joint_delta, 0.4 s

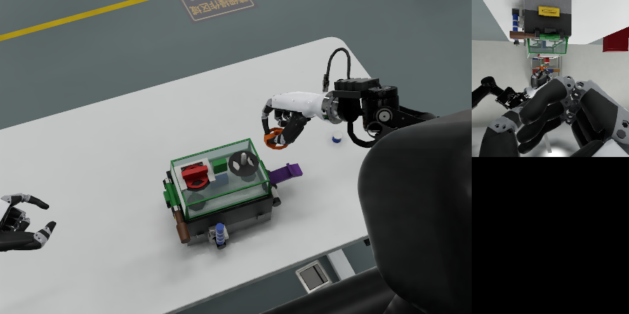R joints 45 -29 52 94 -78 35 -44, 465 -107 206, 0 81 -59, 100 1 2, 10, tips -67 118 184, -76 156 203, -73 119 151, -92 124 140, -112 129 130. L joints -57 70 4 -78 34 -4 -25, 439 322 244, 14 -95 -27, 99 15 0, 30, tips 49 113 185, 52 180 196, 53 126 143, 74 131 135, 94 134 126. Camera -26 173 968, 51 -22 -83, -39 -92 0

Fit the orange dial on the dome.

R581513391496542433494490t500499500i500500500 L500500500500500500500505t500500500i500499500
